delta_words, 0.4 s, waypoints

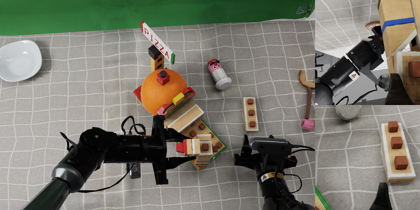R 253 890 270, 1 53 85, 100 2 -3, 58. L 67 785 218, 88 47 12, -4 -17 98, 31. Camera 929, 0 92 38, 100 0 0

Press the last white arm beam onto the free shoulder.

R left 5 up 1 away 15 tipaway 2 ccw 1 tipright 1 close 1 L right 0 close 13
